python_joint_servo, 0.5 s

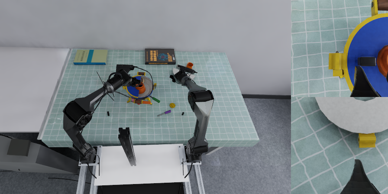R joints 9 118 -81 -30 36 57, 488 -276 73, 45 -22 -87, -44 -90 0, 44. L joints -42 100 -87 19 56 -42, 378 70 201, 49 -7 -87, -10 -99 3, 34. Camera -194 -8 968, 52 -2 -85, -1 -100 2
right.servo_j([0.158, 2.054, -1.411, -0.518, 0.623, 1.001])
right.gripper.move(0.044)
left.servo_j([-0.728, 1.738, -1.520, 0.337, 0.982, -0.731])
left.gripper.move(0.034)

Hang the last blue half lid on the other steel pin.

right.servo_j([0.119, 2.151, -1.498, -0.508, 0.589, 0.956])
right.gripper.move(0.045)
